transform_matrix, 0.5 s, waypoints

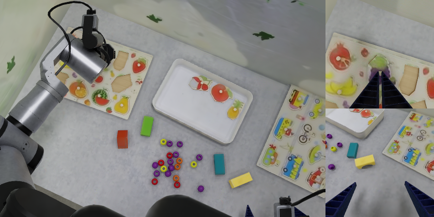R 255 -217 82, 61 36 -71, 51 -86 0, 103. L 484 415 34, 46 19 -87, 39 -92 0, 7. Camera 124 33 1119, 24 11 -96, 41 -91 0
right matrix: 0.612 0.507 0.607 0.255 0.357 -0.862 0.361 -0.217 0.706 -0.004 -0.708 0.082; gripper: 0.103
left matrix: 0.800 0.391 0.455 0.484 0.340 -0.920 0.194 0.415 0.495 0.000 -0.869 0.034; gripper: 0.007

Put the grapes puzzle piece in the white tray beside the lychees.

left matrix: 0.840 0.248 0.483 0.495 0.216 -0.969 0.122 0.326 0.498 0.002 -0.867 0.087; gripper: 0.000
